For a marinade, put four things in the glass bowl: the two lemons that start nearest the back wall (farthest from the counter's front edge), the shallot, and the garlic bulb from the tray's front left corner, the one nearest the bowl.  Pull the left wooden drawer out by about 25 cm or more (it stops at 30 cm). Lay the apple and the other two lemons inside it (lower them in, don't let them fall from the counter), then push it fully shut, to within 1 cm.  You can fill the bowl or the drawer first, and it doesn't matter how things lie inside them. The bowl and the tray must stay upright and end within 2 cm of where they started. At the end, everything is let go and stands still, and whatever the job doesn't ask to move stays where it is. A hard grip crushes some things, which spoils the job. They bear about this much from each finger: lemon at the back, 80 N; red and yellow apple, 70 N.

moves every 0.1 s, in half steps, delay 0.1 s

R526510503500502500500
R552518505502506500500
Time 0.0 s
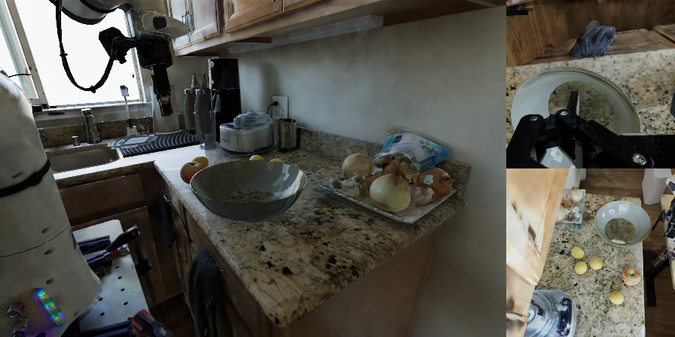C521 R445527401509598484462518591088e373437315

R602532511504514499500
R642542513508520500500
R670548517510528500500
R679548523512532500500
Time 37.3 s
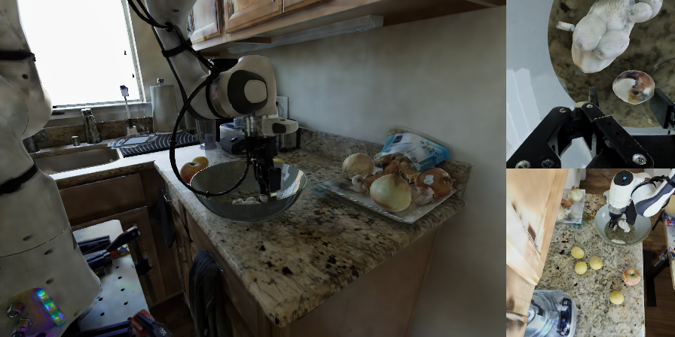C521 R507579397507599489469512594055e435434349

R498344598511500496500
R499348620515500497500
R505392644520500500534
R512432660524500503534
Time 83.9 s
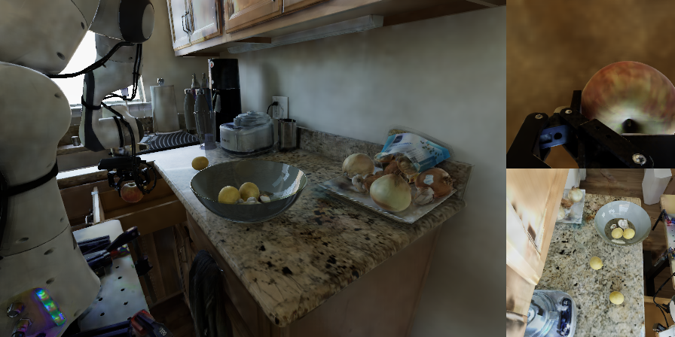C521 R375615469499600498401499484083e419467400

R492572519504504499490
R493548513507504497490
R492532509507504497490
R491522504505502497490
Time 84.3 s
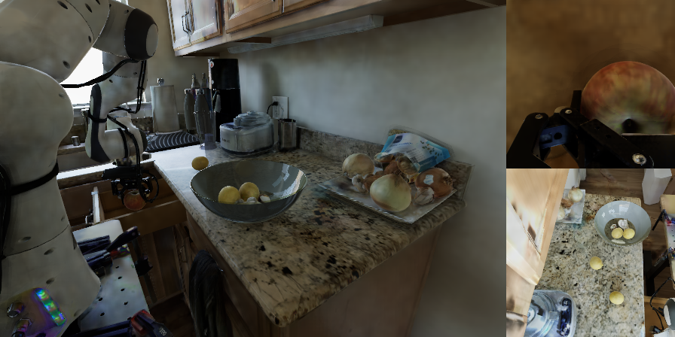C521 R375623471499600498401498484083e418474405

R491518502
R492518500
R494520499
R495518497502502498514
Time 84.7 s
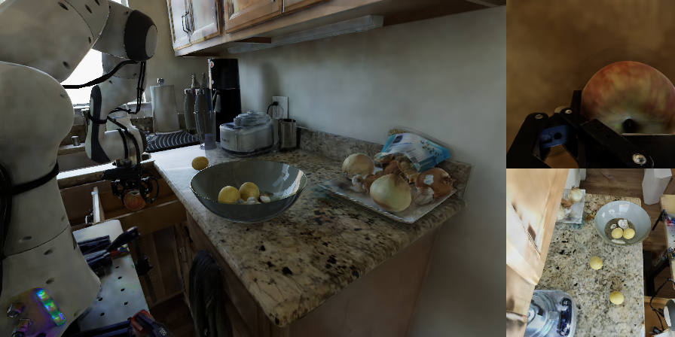C521 R374624471500600499401500484083e418475405

R494514499502502500506
R498508502502502500506
hold
hold
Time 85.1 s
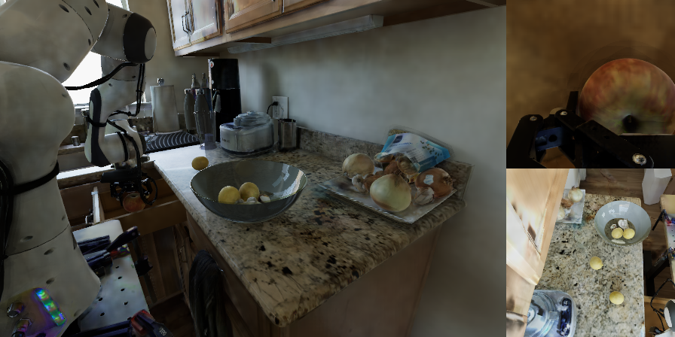C521 R373626472500600500401500485089e417476406

R503502496
R501502496
R499502496
R499502496
R499500496
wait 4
R501470496
R503442495500498500500
R515392489501494496500
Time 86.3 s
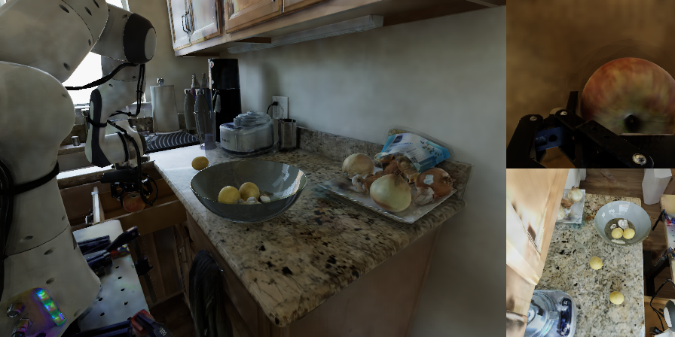C521 R373625472500600501401500485089e417474404

R525348477499488494500
R554320458498482489500
R578310441497476485500
R609322427495470483500
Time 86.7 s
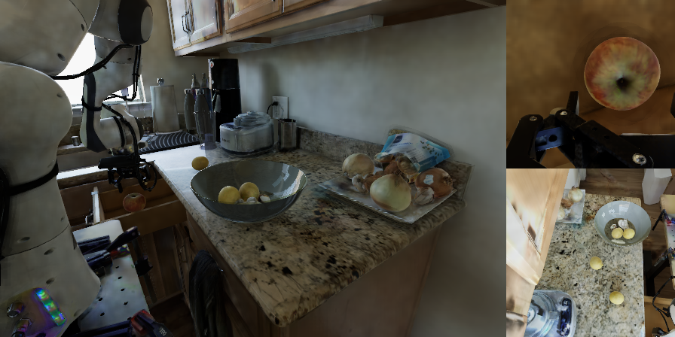C521 R376605474501600505402502480089e419462396

R630338417496466481500
R652366415494462480500
R666386420493460482500
R676412428493460486500
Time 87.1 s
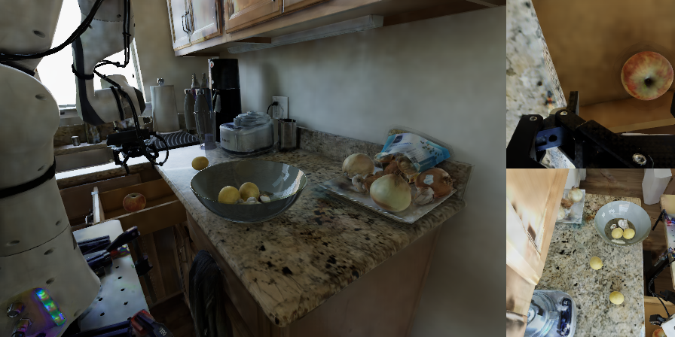C521 R392587469506600507406508467089e422447382

R679428437492458488500
R678446447494458491500
R674458457495458495500
R669466466496458497500
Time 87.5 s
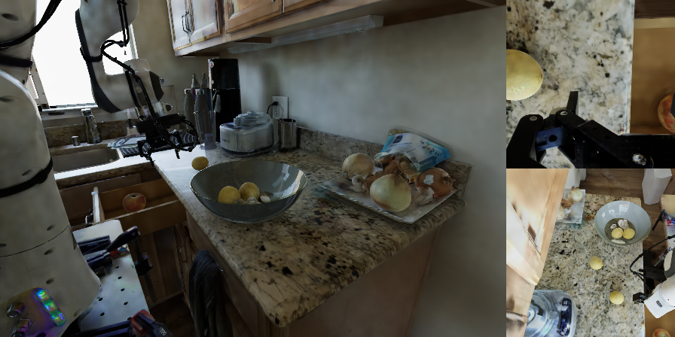C521 R420577463511599506414513450089e425439369

R667472473496458499500
R664476477498458502500
R663476483497458504500
R664472487499458504500
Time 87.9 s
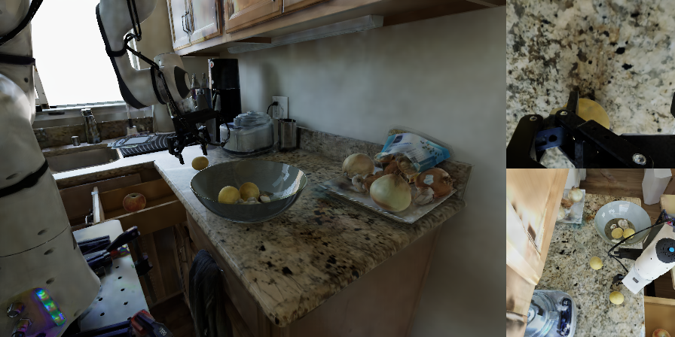C521 R447575458511599506425513435089e430437363

R665470493499458504500
R656470496499460506500
R646472496498462508500
R615476495496468509500
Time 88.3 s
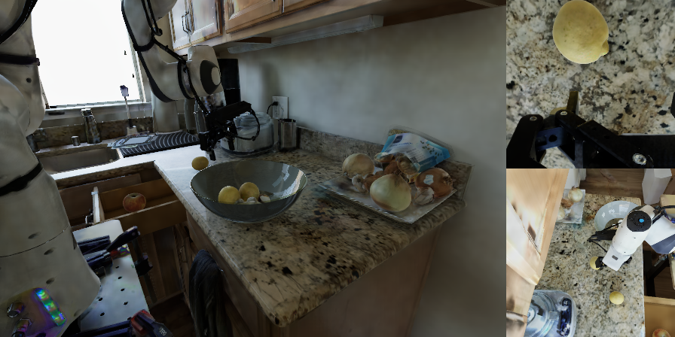C521 R476570456511599509439514422089e437438359

R590480498496472511500
R548486504496480509500
R517492508498486510500
R494494507498490510500
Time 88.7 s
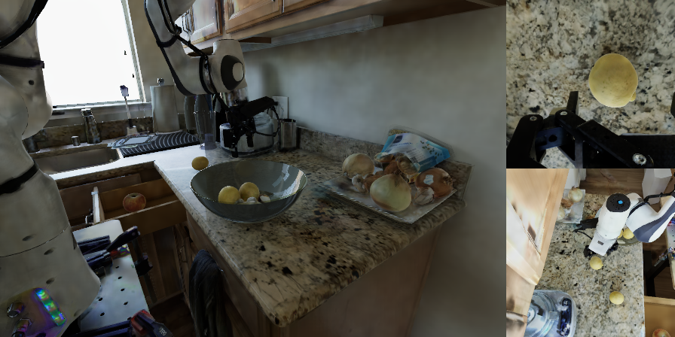C521 R489568455510599510446514417089e442439358

R487494505496492509500
R489494504496492507500
R491494502496492507500
R495494503499494506500
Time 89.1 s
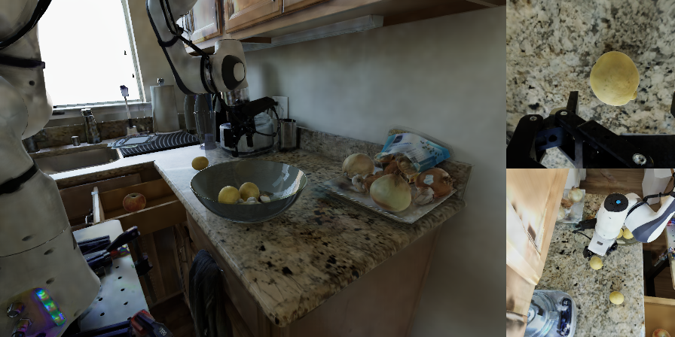C521 R488567455508599509448512416089e443440358

hold
hold
hold
hold
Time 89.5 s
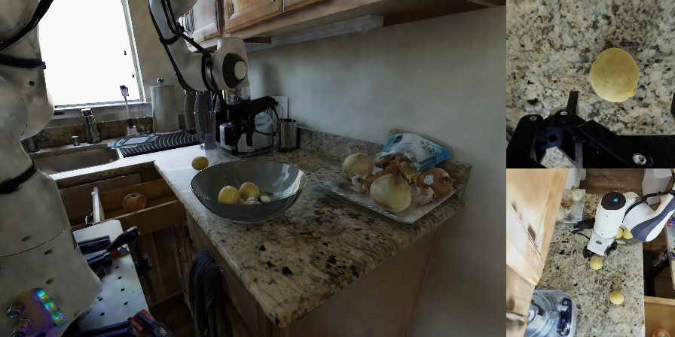C521 R488567455506599509449511415089e443440358

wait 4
R504522501500498500500
R508544502500496498500
R511568504
R514586509500494498500
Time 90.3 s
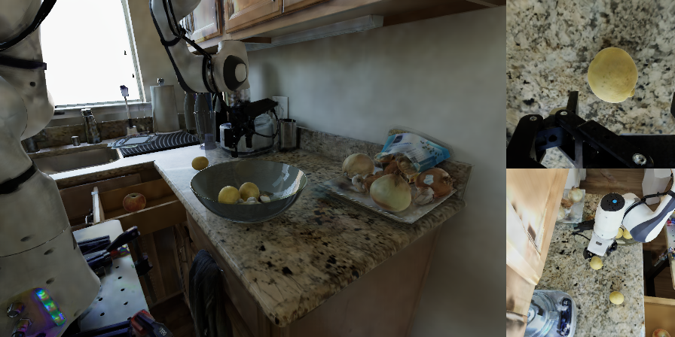C521 R487570455504600508450509414089e446442359

R515586515
R512580521
R512564521505502495500
R510550520505504495500
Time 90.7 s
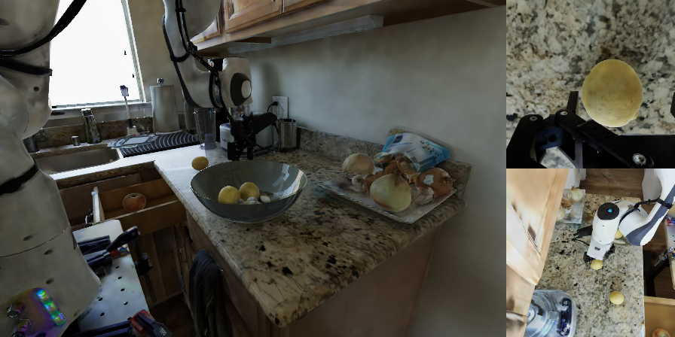C521 R488581454503600507453508412089e451446361

R508532518504504493500
R509518516504504493500
R507508514504504493500
R508504512504504493500
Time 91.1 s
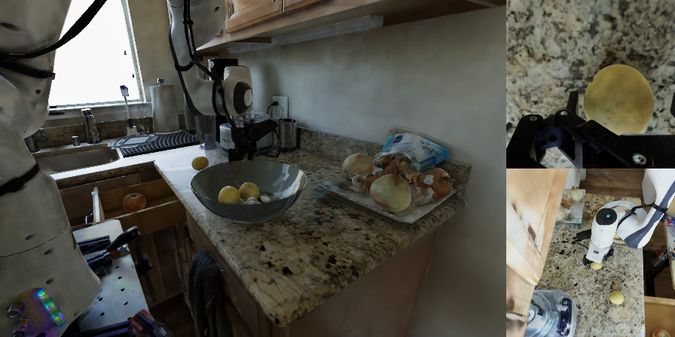C521 R489585456503600507453508412089e454449364

R508504510504504493460
R509506508503504495460
R505506505503502495460
R502504502503502496460
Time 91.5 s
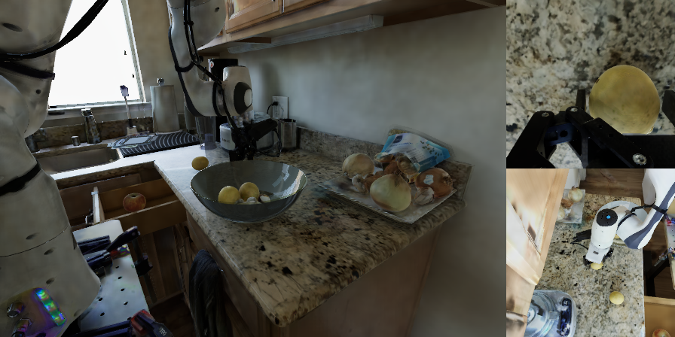C521 R490585457505600508452510413067e454450364

R500504500502502498460
R498504498500500500460
R498504498500500500460
R496504497500500500460
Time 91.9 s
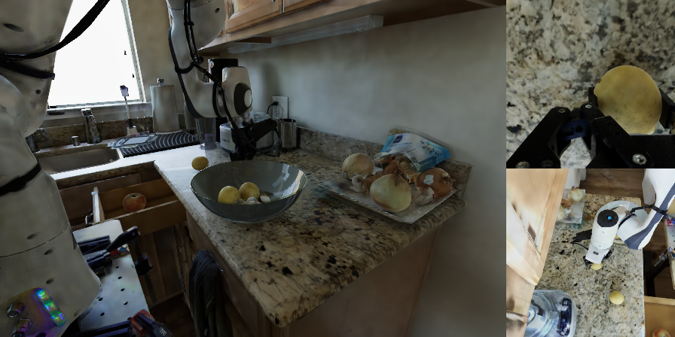C521 R490586457506599509451511413057e453450365

R497486495500500502460
R495468493
R494442491
R492416488
R491410484
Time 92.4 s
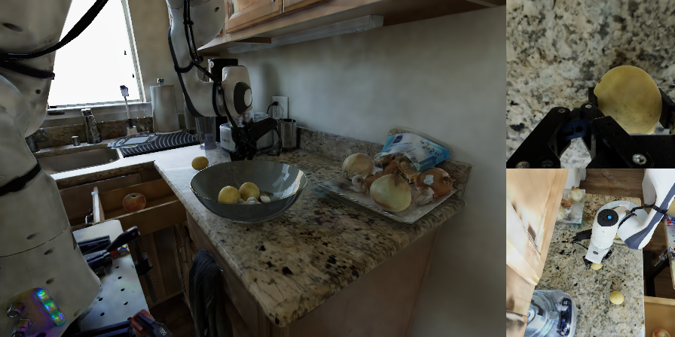C521 R490583459506599511450512414057e452448364

R489414475
R488436471494494501490
R485458472494494501490
R487472473493494503490
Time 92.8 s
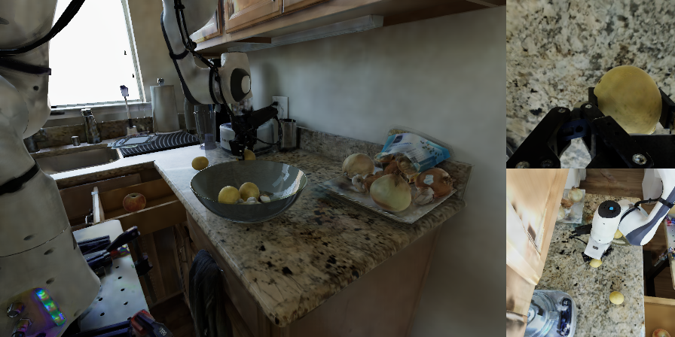C521 R490574459507599512450514415057e449445361

R487480475493496503490
R488480479493496503490
R490478480493496503490
R491478484496496501490
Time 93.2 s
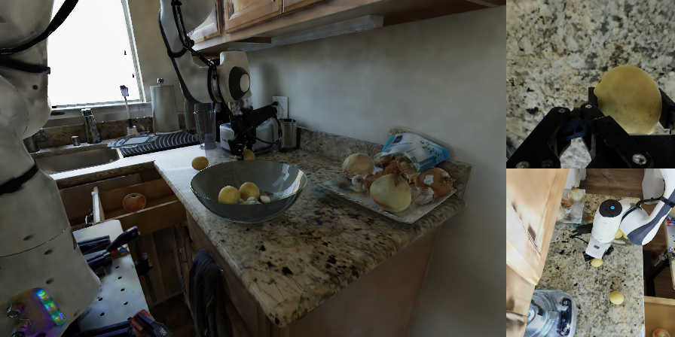C521 R490574457506599511450512414057e448444360

R494482489
R498490491
R499498496
hold
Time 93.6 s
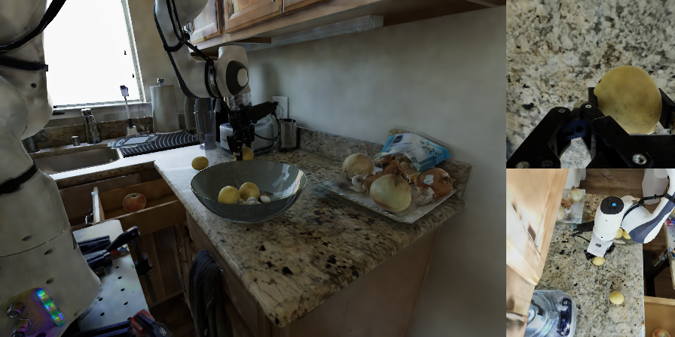C521 R489571455506599509451511413057e446442359

R502506502
R501504504
R501504506
R503504507
R501504506
R503504507
R501504506
R501504506
R485480505500504500490
R467456503498508500490
R416434501496514497490
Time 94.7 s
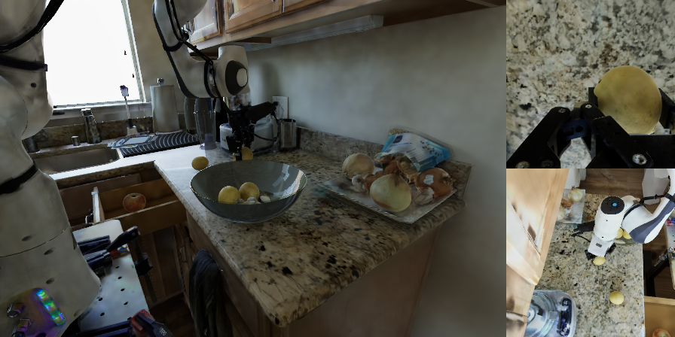C521 R488571455505599509451511413057e445441359

R373418492491520494490
R335432478489522492490
R315454466488522489490
R313486455490522490490
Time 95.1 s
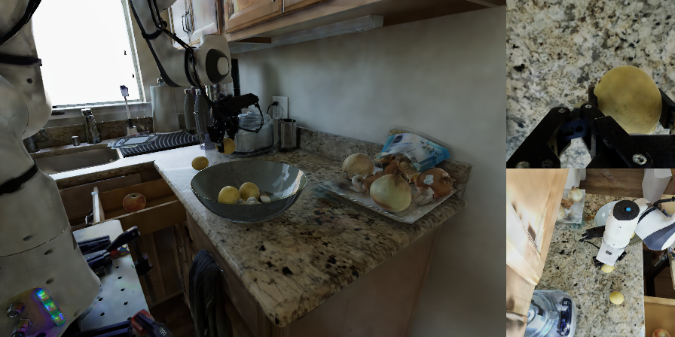C521 R465563459504600507445508417057e433436358

R318510450491520492490
R328530452493518494490
R337542460497516495490
R341554469501516496490
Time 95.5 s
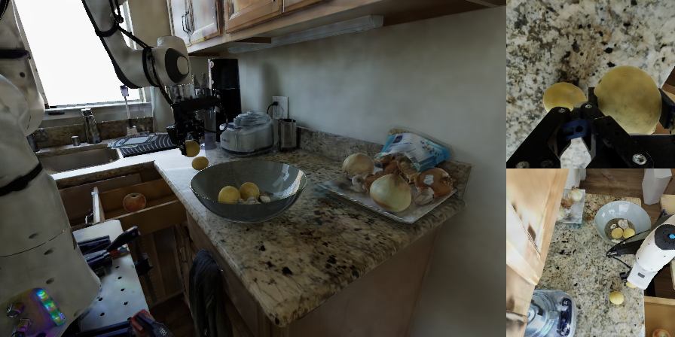C521 R439565454505600502441504420057e422433357

R342564475505514497490
R347578478505512497490
R346592482506512499490
R362618488506512501490
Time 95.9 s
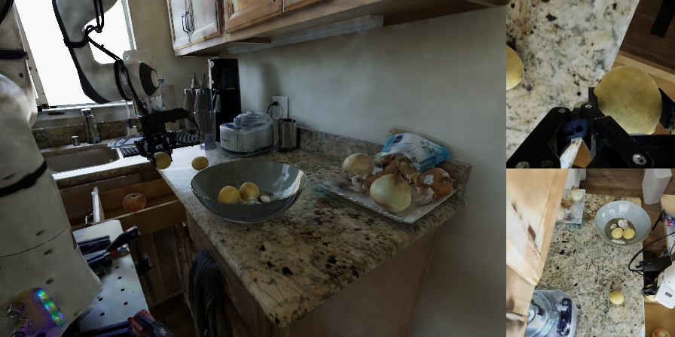C521 R412576449507600501437505423057e420435363

R378642489507512504490
R411670494505510505490
R437688497503510507490
R464682507501508504490
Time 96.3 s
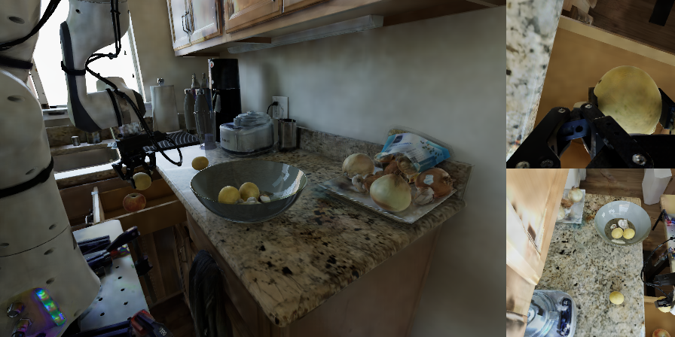C521 R396597446507600503435507425057e424444377

R479672514501506504490
R486640520504506503490
R490612520504504501490
R490582520506504501490
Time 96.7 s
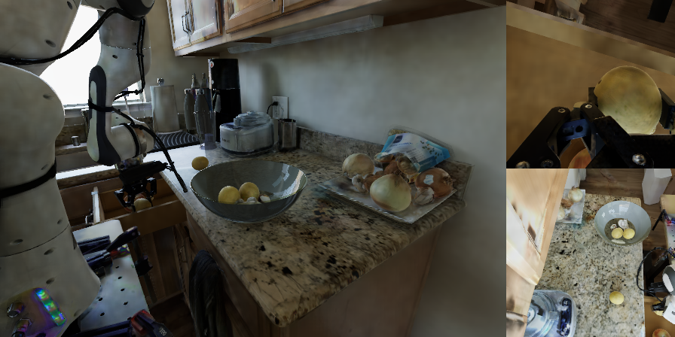C521 R395619445506600502433505426057e425458393

R492560519506502501490
R492536517
R493520513
R494510509
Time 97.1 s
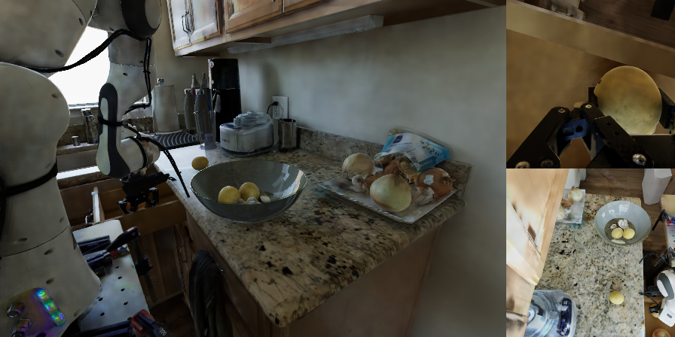C521 R394626446506600502433505426057e425465398

R494504507
R495502505
R495502503
R496504501502502500519
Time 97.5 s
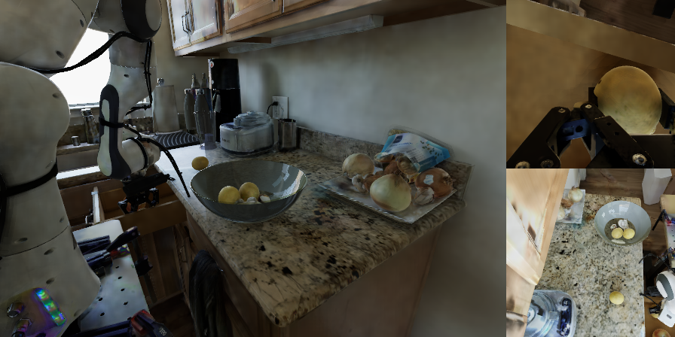C521 R394626447505600503433506426057e424465399

R498502502502502500519
R498502502500502500519
R500502500500500500512
hold
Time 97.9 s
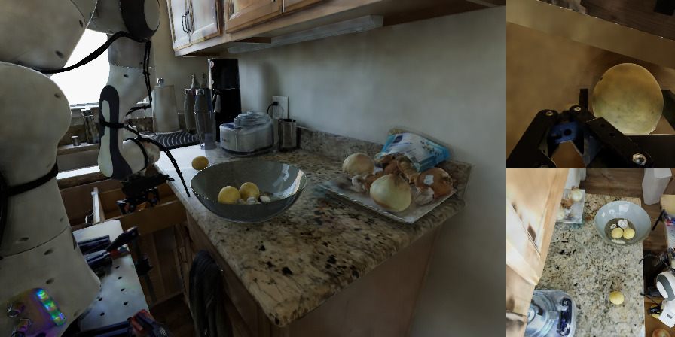C521 R393626447505600504432507427076e423465399

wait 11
R502468500
R502436502500498498500
R503380505497492495500
R508330500496484491500
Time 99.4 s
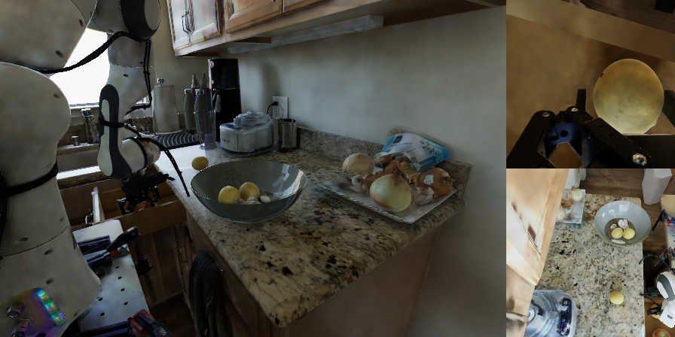C521 R392624449504600505432506427076e424463397

R525296497491474484500
R541282490490466480500
R571296494488458477500
R592316501490454480500
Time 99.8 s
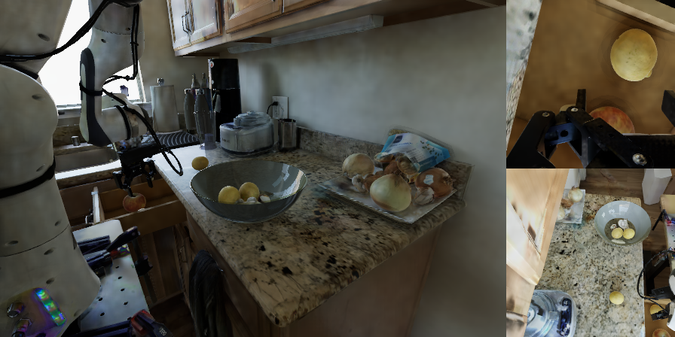C521 R393595456508600504443508418076e425448382

R623352515491454486513
R643380528491456492513
R659412539492456500510
R663430552490456508500
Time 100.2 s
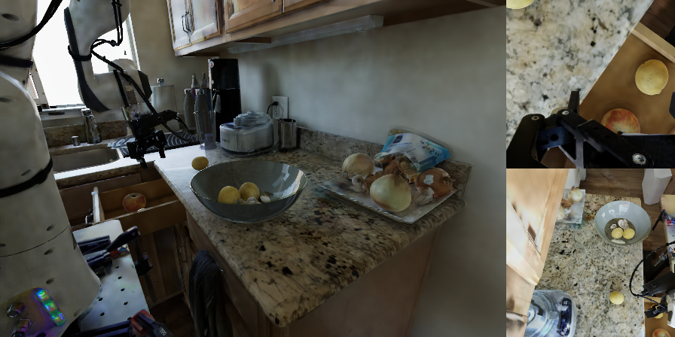C521 R413574463512599506463510408089e425439369

R654450556487452514500
R643464560486450520500
R605482555485454521500
R578494549487460524500
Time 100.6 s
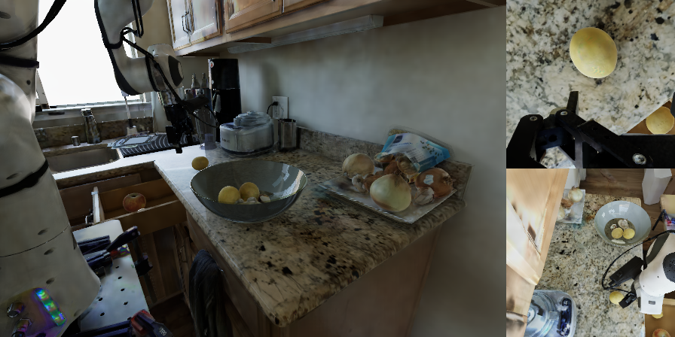C521 R437567471509599505482506402089e431439367

R534502532490474520500
R502502519493484515500
R482498507494490511500
R478494497494492509500
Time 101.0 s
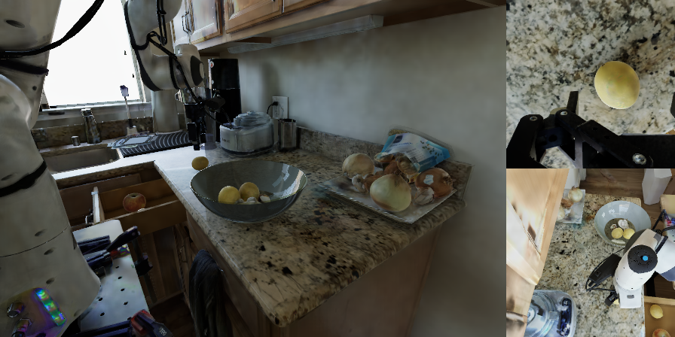C521 R446568477503600503493503400089e440445370

R481490494492494507500
R487490493493496505500
R491492494495498505500
R495496497
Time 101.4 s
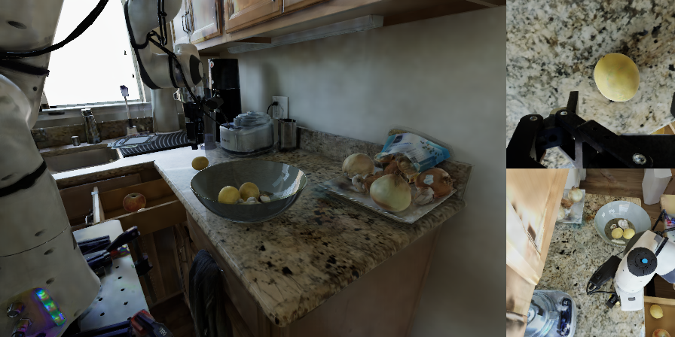C521 R444567476501600500496500400089e440445371

hold
hold
hold
hold
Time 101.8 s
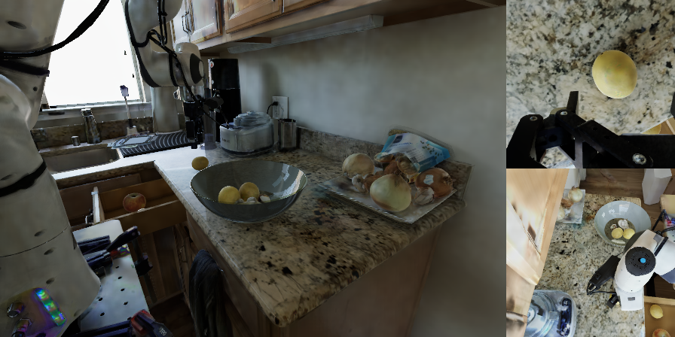C521 R444567476500600499496499400089e441445371

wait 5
R504522499
R509546498
R509570498
R512590500
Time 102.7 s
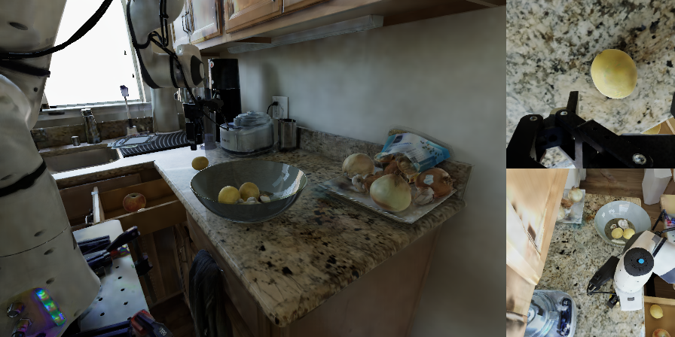C521 R443569475499600498496498400089e442446372

R509590508505500497500
R504582511505500497500
R501566513507502495500
R501550515507502495500
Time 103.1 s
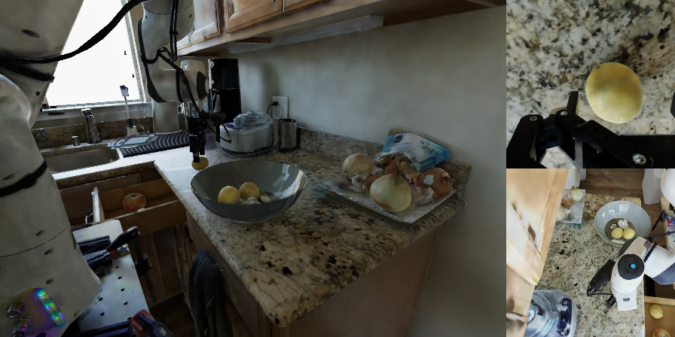C521 R444581474497600497498497400089e446451375

R503530515506502493500
R503518513506504493500
R505510515506504493500
R505506513506504493500
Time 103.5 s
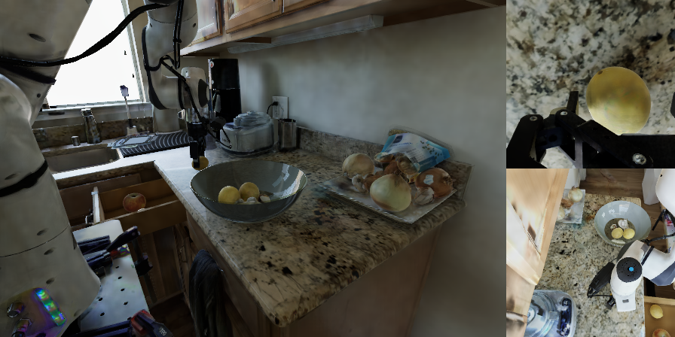C521 R444585474497600497498497400089e447454377

R507508514506504493460
R506508511506504493460
R504508509505502495460
R501506504503502496460
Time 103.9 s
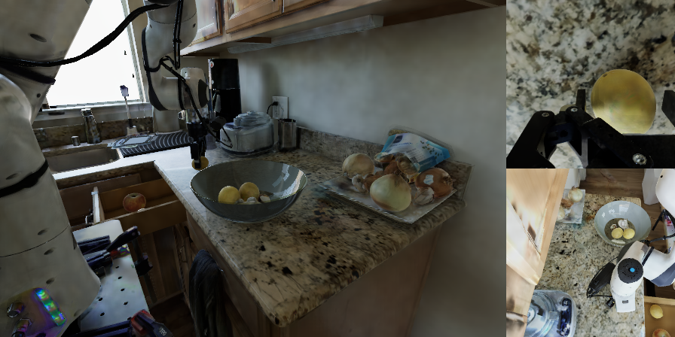C521 R445585476499600499497499400067e447454378

R500504500502500498460
R500502498500500500460
R500502498500500500460
R501502496500500500460
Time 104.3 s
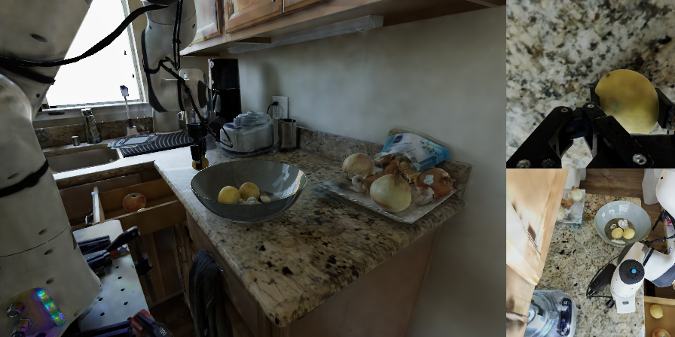C521 R445586476500600500496500400053e446454378

R501484496500500500460
R501466496
R499440496
R499414496
R498408491
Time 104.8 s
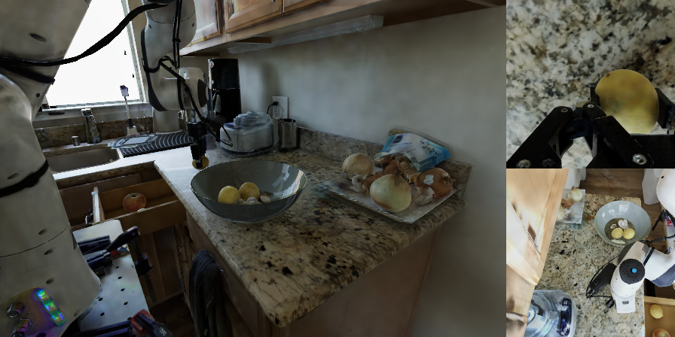C521 R445583478500600502495502400053e446452377

R499414485
R498436479494496501490
R495458474493494503490
R495474474493494503490
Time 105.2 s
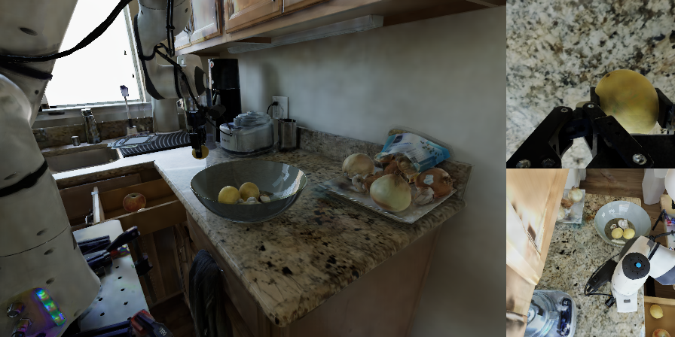C521 R445574479501600503494503400053e444449374

R493482474493494503490
R493484474493494503490
R493482476493494503490
R496482479493496503490
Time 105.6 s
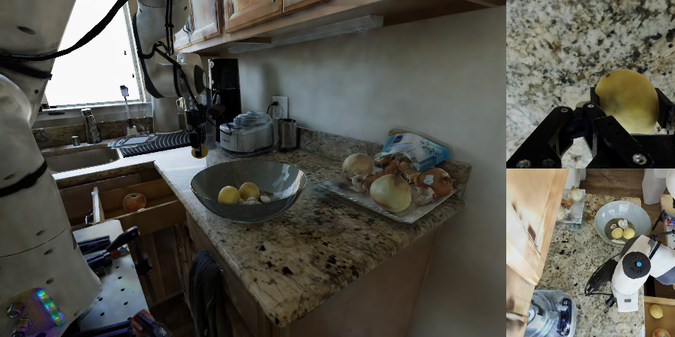C521 R445574478500600502495502400053e443448374

R499484485
R500490492
R498496498
R500502500
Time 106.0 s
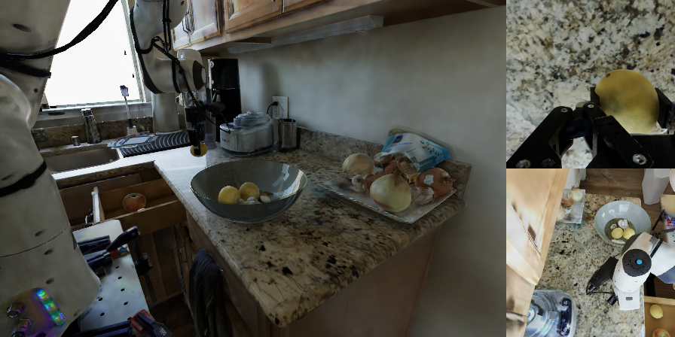C521 R445571476500600500496500400053e442447372

R500504502
R502504502
R501502504
R501502504
R501502504
R501502504
R501502504
R501502504
R484478501502504500490
R466454495
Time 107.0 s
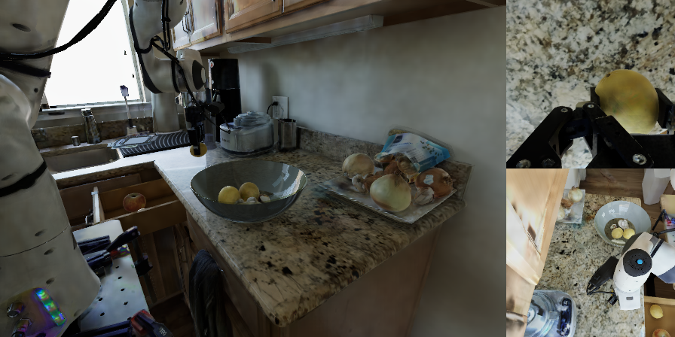C521 R444571475499600500496500400053e441446372

R416450481502510498490
R376450460501512496490
R349492438499514494490
R342532426500514492490
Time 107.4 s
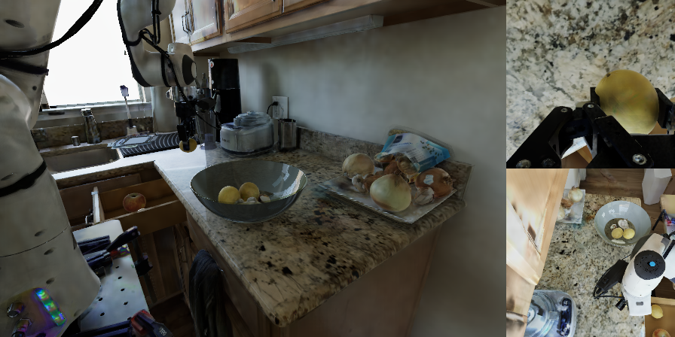C521 R432566475496600500494500400053e438444370

R350572426502512492490
R359596430505512495490
R372610437507510495490
R377618442507510497490
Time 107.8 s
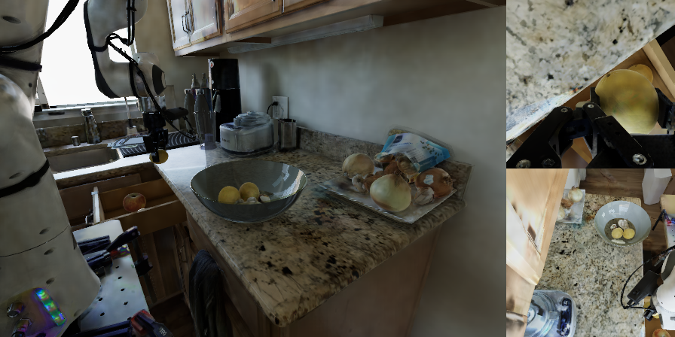C521 R408576463498600498490498401053e430441371

R375624443508508500490
R373628443508508502490
R379640444507508504490
R387648446505508503490
